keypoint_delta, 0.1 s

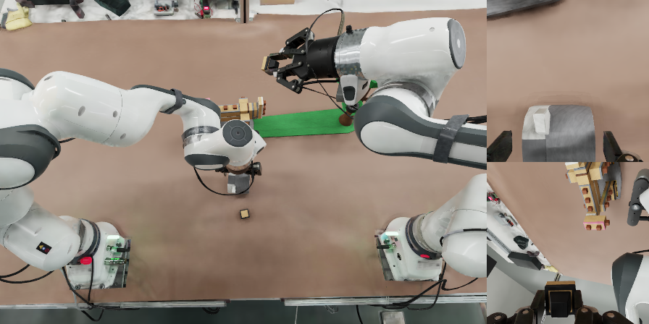R 63 546 441, -69 60 40, -23 34 -91, 30. L -23 956 306, 1 100 0, 100 -1 -7, 86. Camera 1032, -1 94 35, 100 1 0

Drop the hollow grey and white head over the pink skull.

R500500500493510473507490528 L499503499501499500501499500
